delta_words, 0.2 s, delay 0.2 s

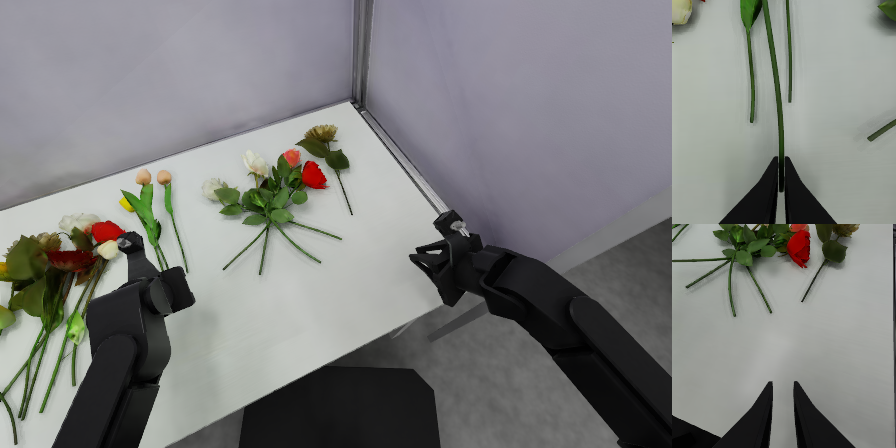R 148 476 209, -54 64 54, 71 0 71, 16. L -291 531 165, -20 88 43, 91 0 41, 5. Base. Camera 607, 1 87 50, 100 -1 0

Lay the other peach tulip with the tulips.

R right 0 tipaway 0 open 1 L right 19 down 34 away 21 tipnear 3 cw 2 tipright 1 close 5 B500500500
